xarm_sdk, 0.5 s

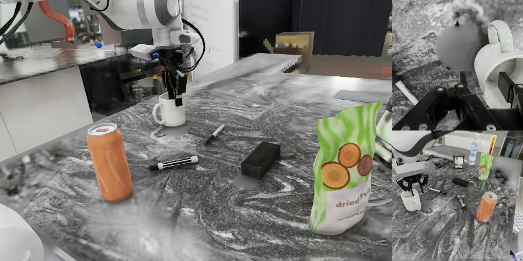R 589 237 89, -3 -1 -100, 33 94 -2, 44. Camera 28 -363 365, 66 62 -43, 65 -75 -8
arm.set_servo_cartesian([589.0, 236.9, 88.7, -178.9, -1.5, 160.4])
arm.set_gripper_position(428)

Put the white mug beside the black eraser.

arm.set_servo_cartesian([590.3, 236.4, 81.0, -180.0, -0.2, 160.5])
arm.set_gripper_position(423)
